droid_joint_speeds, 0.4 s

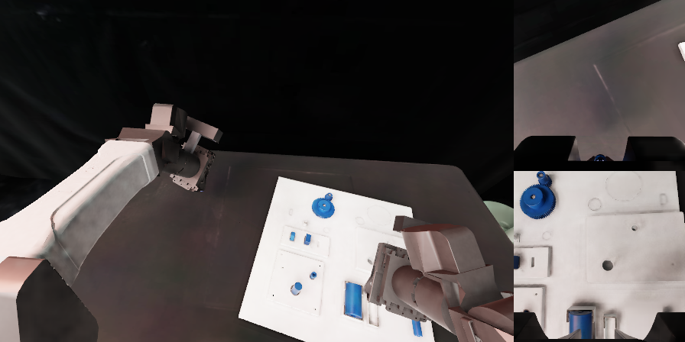R joints 15 79 53 -38 10 28, 283 -188 74, 46 -6 -88, -26 -96 -7, 37. L joints -2 127 110 -43 14 22, 517 204 69, 48 -26 -84, -47 -88 0, 10. Camera 192 55 550, 63 0 -78, 4 -100 2

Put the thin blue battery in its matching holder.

[-0.29, -0.08, -0.10, -0.01, -0.09, -0.30, 0.54, -0.30, -0.06, -0.04, 0.02, -0.11, -0.20, 1.00]
